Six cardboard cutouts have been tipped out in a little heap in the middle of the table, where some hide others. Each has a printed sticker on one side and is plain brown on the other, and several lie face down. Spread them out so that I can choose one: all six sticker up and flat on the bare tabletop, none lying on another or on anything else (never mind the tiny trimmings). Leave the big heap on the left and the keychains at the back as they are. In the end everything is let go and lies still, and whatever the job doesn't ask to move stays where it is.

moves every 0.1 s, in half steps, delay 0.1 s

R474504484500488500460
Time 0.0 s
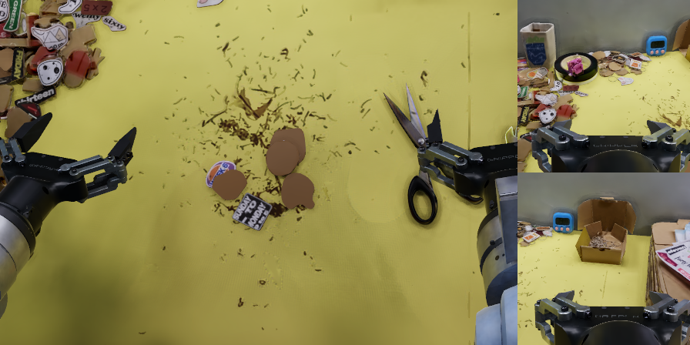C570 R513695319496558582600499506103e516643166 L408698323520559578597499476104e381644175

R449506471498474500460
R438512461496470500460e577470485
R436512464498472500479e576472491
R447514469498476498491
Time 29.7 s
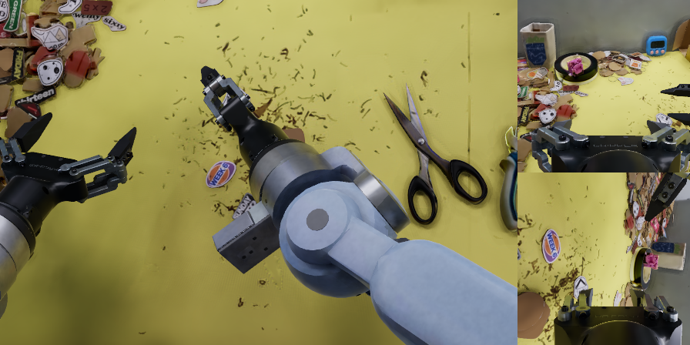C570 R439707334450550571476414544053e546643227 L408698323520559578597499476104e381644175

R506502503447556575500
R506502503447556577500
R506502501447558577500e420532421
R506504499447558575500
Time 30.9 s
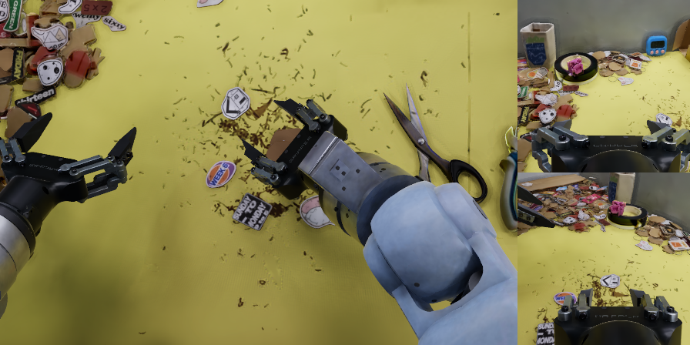C570 R451710322439556556565496576053e539648201 L408698323520559578597499476104e381644175

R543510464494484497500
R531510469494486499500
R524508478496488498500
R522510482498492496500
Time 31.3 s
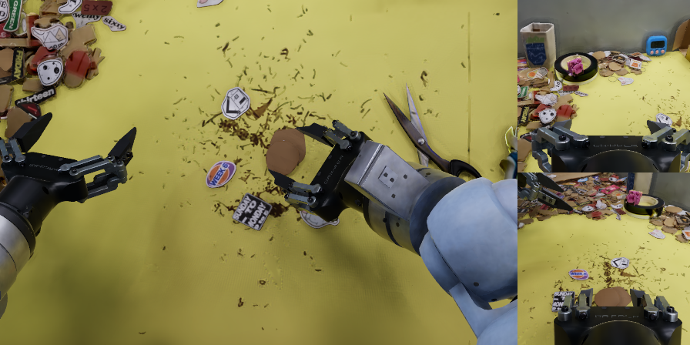C570 R458712314433559546556499583053e547644201 L408698323520559578597499476104e381644175

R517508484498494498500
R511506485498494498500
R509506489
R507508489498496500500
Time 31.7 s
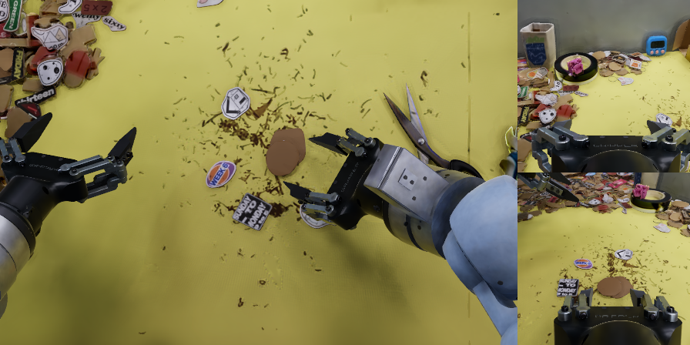C570 R461713311433561542552499585053e551642201 L408698323520559578597499476104e381644175

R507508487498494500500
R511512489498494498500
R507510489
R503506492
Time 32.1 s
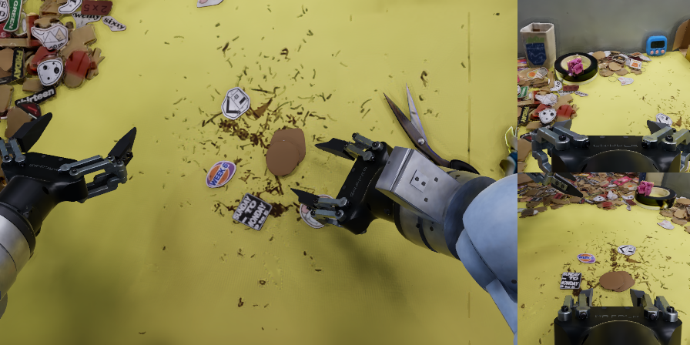C570 R462714310431561539549500587053e552641202 L408698323520559578597499476104e381644175

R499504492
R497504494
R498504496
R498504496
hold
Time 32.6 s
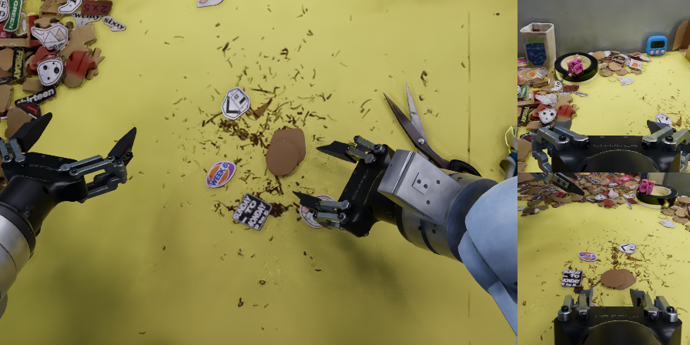C570 R463715309431561539549500587053e552641202 L408698323520559578597499476104e381644175

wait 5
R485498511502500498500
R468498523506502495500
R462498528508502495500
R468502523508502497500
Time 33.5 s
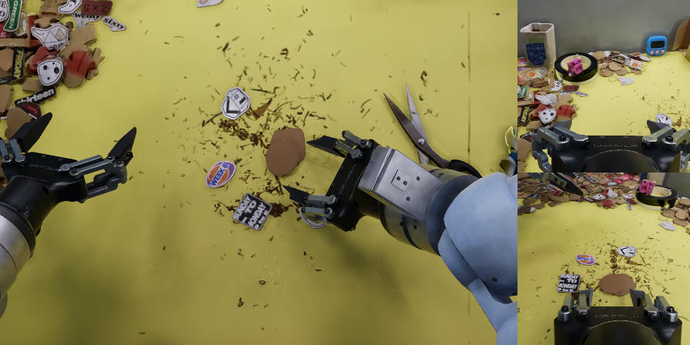C570 R459715312433562541550496587053e550642203 L408698323520559578597499476104e381644175

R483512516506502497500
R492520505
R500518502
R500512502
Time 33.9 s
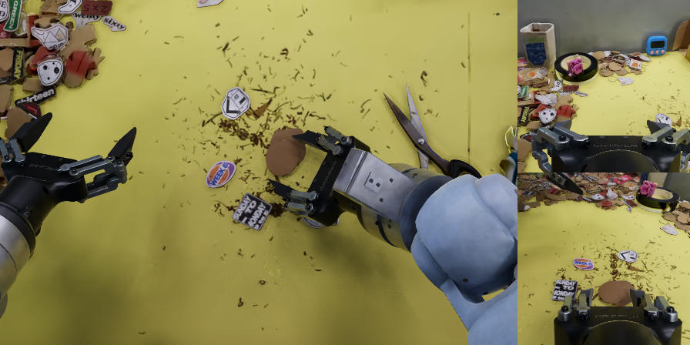C570 R455718314434562543550493586053e546645204 L408698323520559578597499476104e381644175

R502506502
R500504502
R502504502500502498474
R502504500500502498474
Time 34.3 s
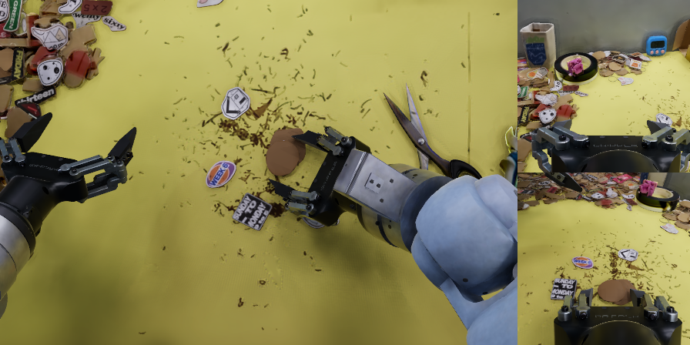C570 R455719314434561544550493586050e546645205 L408698323520559578597499476104e381644175

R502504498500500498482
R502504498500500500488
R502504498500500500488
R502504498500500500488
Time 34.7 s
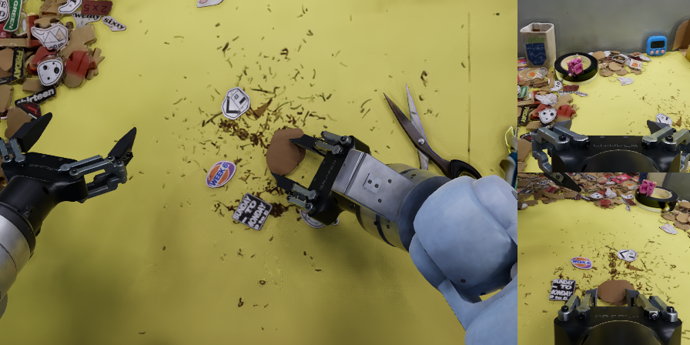C570 R455719315435561544551492586040e546645205 L408698323520559578597499476104e381644175

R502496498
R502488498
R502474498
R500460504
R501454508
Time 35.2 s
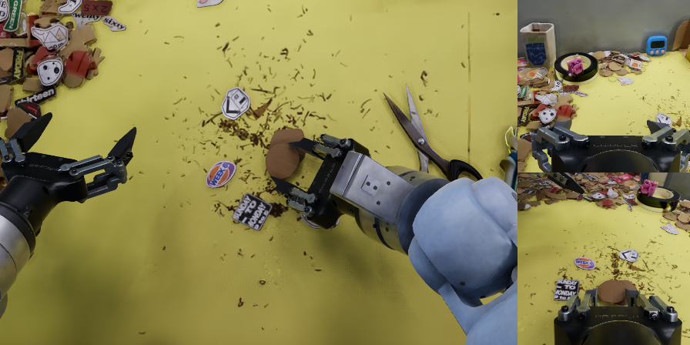C570 R455716313435562543550493586040e547644204 L408698323520559578597499476104e381644175

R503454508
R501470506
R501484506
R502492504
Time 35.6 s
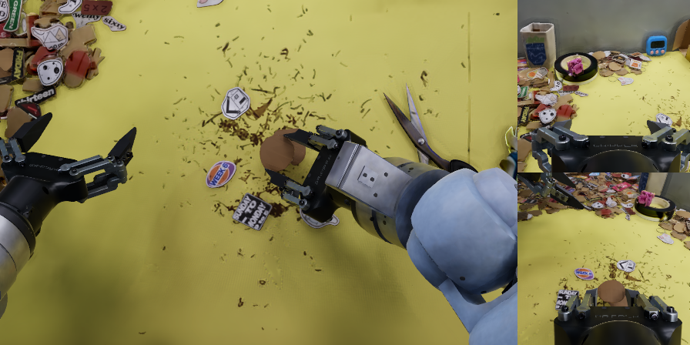C570 R455711313435562544550492586040e548643203 L408698323520559578597499476104e381644175

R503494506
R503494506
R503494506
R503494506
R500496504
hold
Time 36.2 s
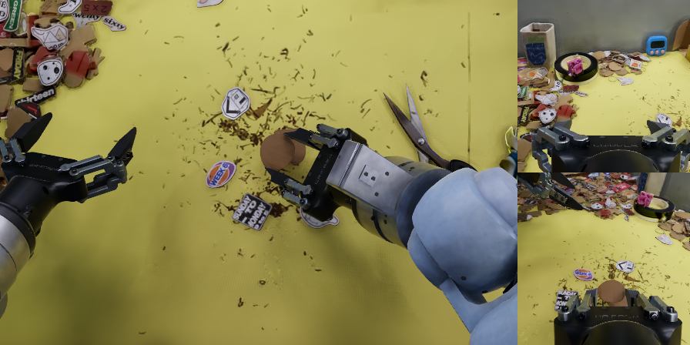C570 R455710314435562544550492586040e548643202 L408698323520559578597499476104e381644175

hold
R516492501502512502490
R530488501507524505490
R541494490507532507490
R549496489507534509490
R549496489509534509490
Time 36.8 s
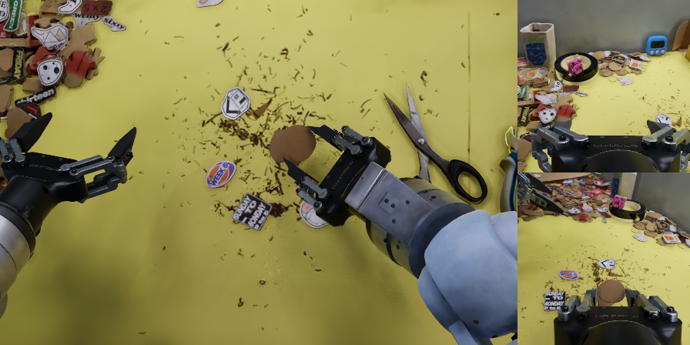C570 R463708315442556559566490575040e547642192 L408698323520559578597499476104e381644175

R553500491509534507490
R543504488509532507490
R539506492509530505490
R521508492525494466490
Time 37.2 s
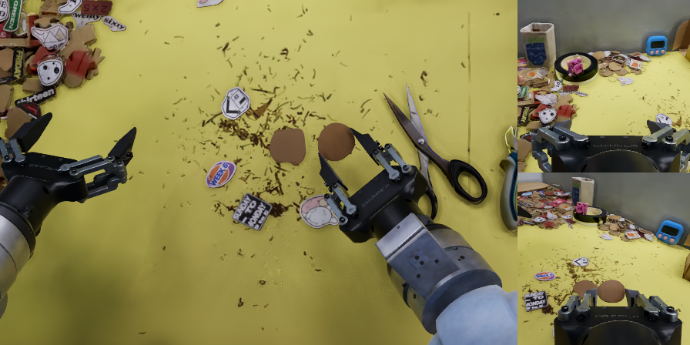C570 R473707314455548576582489556040e543640180 L408698323520559578597499476104e381644175

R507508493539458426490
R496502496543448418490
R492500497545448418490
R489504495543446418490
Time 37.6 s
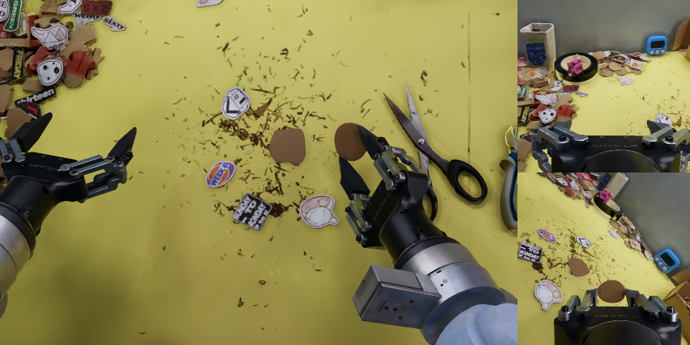C570 R476707314459547578546436562040e551636184 L408698323520559578597499476104e381644175

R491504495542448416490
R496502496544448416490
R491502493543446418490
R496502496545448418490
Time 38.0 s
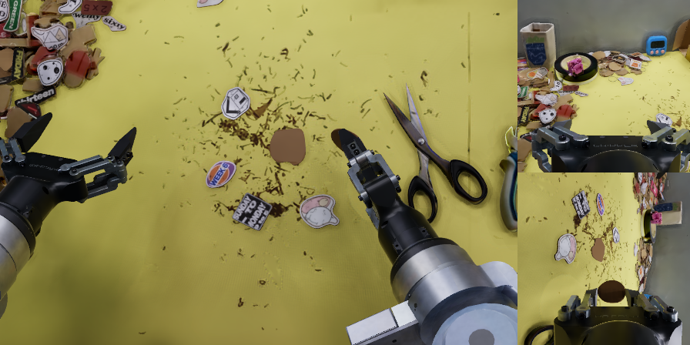C570 R475707313459547578473412539040e562631195 L408698323520559578597499476104e381644175

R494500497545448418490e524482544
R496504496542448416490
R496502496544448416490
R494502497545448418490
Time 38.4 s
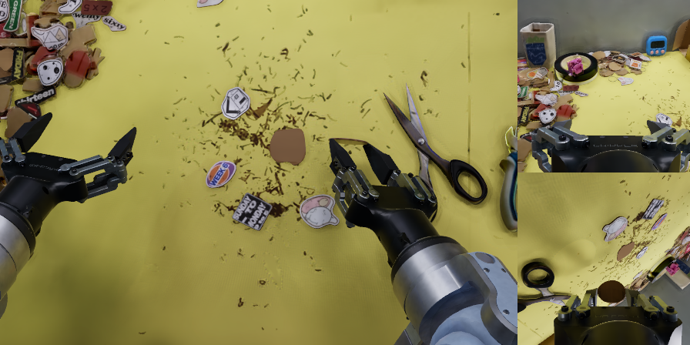C570 R475707314459547578417445489040e568627204 L408698323520559578597499476104e381644175

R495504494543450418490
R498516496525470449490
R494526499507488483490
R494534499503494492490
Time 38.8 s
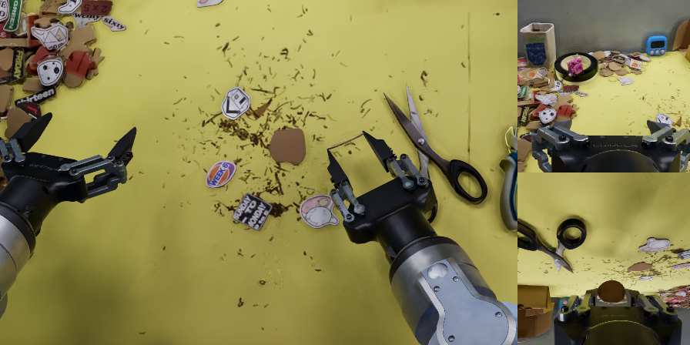C570 R475710314458547578411494456040e569626211 L408698323520559578597499476104e381644175

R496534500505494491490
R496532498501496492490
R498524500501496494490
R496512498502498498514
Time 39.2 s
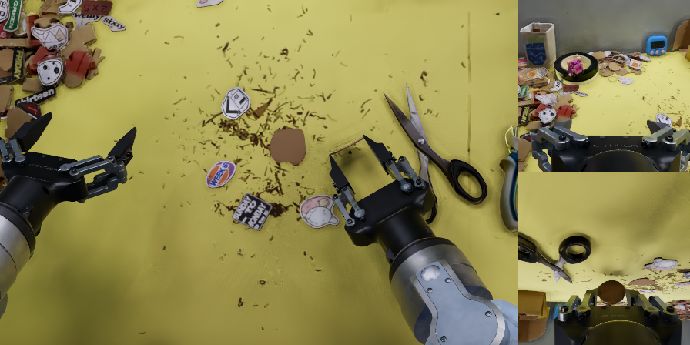C570 R474715315458547578412500453040e568628212 L408698323520559578597499476104e381644175

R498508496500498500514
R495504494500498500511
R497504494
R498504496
